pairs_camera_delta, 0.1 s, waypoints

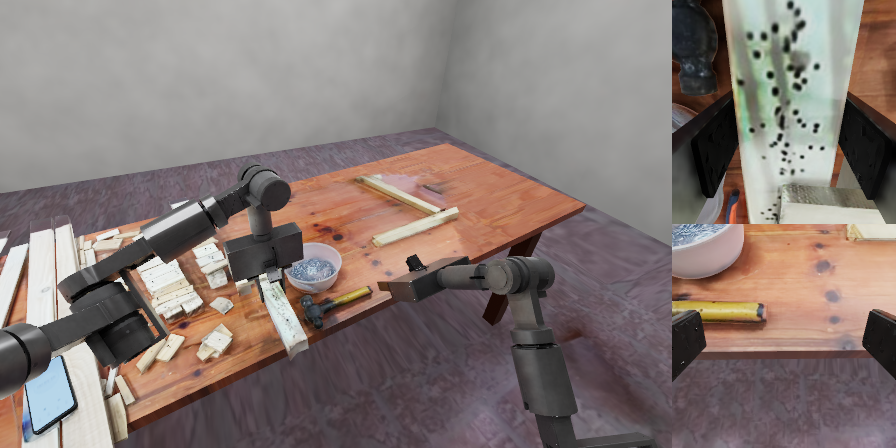R 159 141 821, -37 17 91, 87 -28 41, 94. L -158 169 793, 0 82 57, -88 27 -39, 47. Base. Camera 702, 0 -81 -58

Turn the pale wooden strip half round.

R: position x=+1 y=+0 z=+0 rotation rx=+0.0 ry=+0.1 rz=+0.2 | L: position x=+0 y=+16 z=+12 rotation rx=+0.0 ry=-0.4 rz=-0.2 grip=-45 | base forward=+0 left=+0 turn_left=+0.1
